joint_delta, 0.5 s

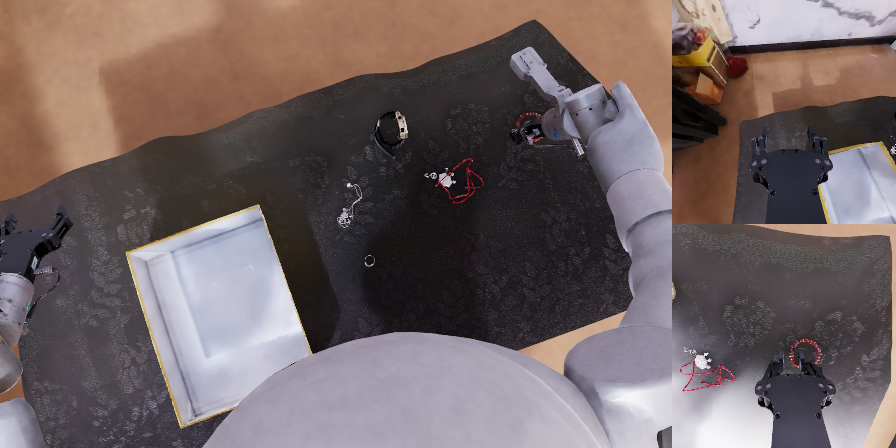R joints 20 40 -31 -42 25 35 26, 403 -479 28, 28 4 -96, 16 -99 0, 27. L joints 17 33 -12 -104 -26 39 -16, 456 365 265, 78 -15 -60, -17 -99 2, 69. Camera 142 -6 1194, 17 -6 -98, -32 -95 0

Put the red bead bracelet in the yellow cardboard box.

R515485491540491478506499
